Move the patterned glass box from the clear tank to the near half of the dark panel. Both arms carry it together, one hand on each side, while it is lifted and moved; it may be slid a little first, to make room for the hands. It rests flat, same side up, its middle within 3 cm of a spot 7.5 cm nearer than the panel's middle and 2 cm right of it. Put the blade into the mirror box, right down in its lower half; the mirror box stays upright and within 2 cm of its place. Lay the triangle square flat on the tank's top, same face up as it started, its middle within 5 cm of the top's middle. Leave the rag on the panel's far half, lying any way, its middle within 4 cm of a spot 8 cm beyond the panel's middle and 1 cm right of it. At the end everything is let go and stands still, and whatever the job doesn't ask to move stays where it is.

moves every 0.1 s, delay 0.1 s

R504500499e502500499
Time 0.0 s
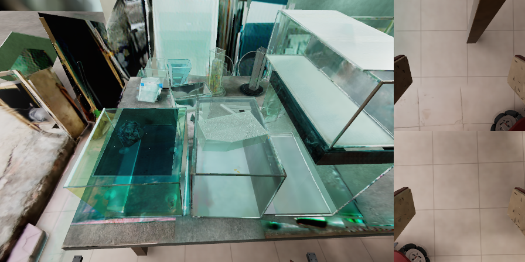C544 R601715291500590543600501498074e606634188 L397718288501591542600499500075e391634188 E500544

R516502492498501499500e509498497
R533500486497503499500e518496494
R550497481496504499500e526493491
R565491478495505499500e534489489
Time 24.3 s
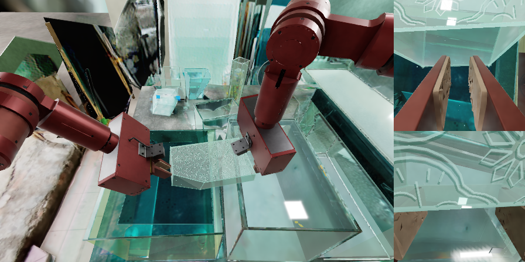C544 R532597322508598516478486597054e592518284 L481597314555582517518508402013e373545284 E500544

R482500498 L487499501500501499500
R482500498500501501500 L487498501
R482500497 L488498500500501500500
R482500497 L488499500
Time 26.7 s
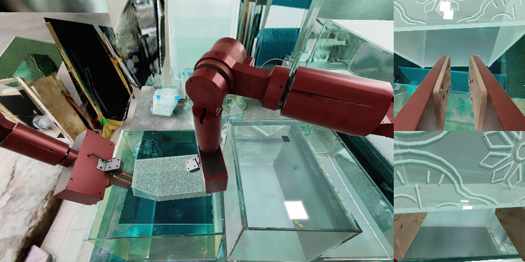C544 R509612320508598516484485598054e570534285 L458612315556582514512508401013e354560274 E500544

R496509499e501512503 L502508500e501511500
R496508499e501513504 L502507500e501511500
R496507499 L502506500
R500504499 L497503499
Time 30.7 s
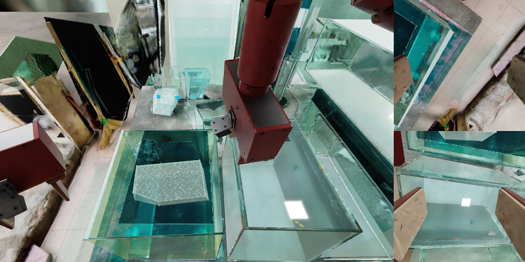C544 R520574312506599516484485598054e583517282 L432585287500600499418499443074e365534279 E500544

R500500500
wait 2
R504496499e504496498
R516487496502499498500e514485494
R532477491504498496500e527471486
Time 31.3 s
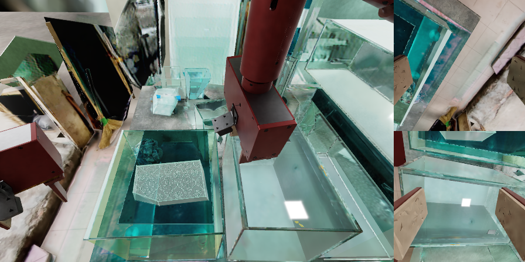C544 R523571311506598517483484597054e587513280 L432585287499600500417499444074e365533279 E500544

R548470483505499495500e539459476
R562468473505501494500e549453465
R572470462503503493500e554452453
R577476451500506493500e556456443
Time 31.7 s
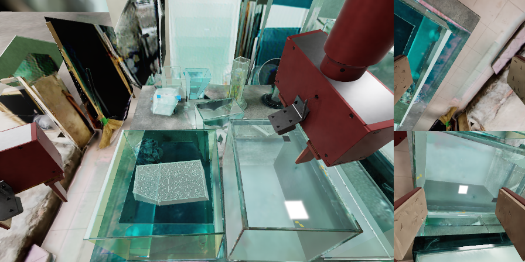C544 R548559300516596522481481596054e605497266 L432585287499600500417499444074e366533279 E500544

R576484441497508495500e556464437
R570491435495509497500e554474434
R560498435493510500500e548484437
R546504441493509501500e540493445
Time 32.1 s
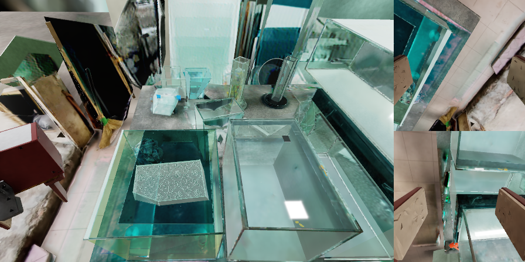C544 R578555274523597512493489599054e625485243 L432585287499600499417499444074e366533279 E500544

R532505453495507502500e530498458
R518504471497504502500e518501475
R506501489e507501491
R501500498
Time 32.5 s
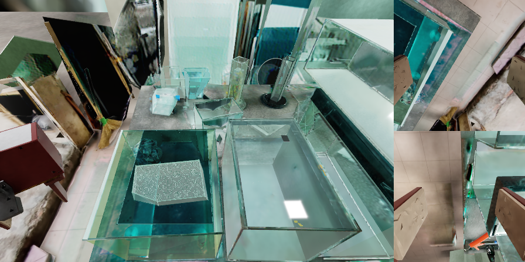C544 R586557260522597506499494600054e635484230 L432585287499600499417499444074e366533279 E500544

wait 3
B505498495
B509496489
B513493484
B516491482
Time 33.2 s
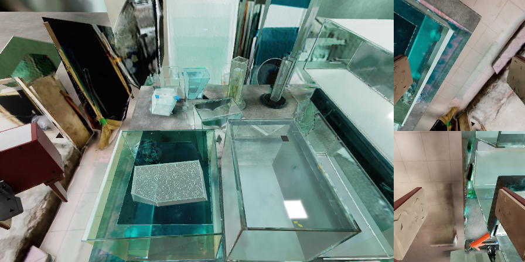C544 R587557261522597505500494600054e637484229 L433585288499600499417499445074e367533281 E500544

B516490480
B516490479
B516490479
B516490479
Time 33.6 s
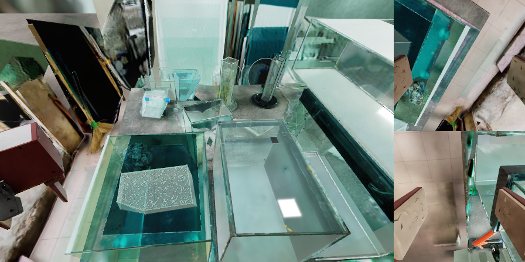C543 R587553263522597505501494600054e636480231 L433581290499600499417499445074e367529283 E500544

B516490480
B516489480
B516489479
B516489479
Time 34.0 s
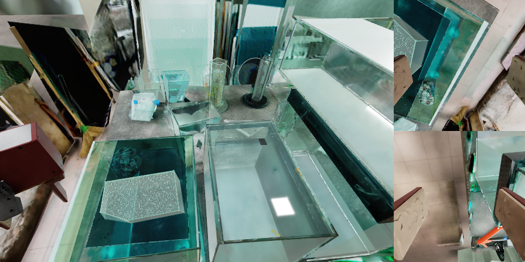C544 R588555256522597505501494600054e637482225 L434583284499600499416499445074e368531277 E500544

B516490479
B516490479
B516490479
B516490479
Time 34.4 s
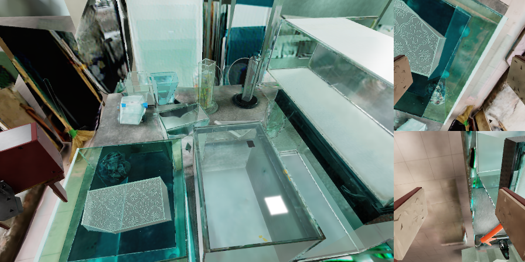C544 R590553258522597505501494600054e638481227 L435581287499600499416499445074e369530280 E500544

B516490480
B516490480
B516490479
B516490479
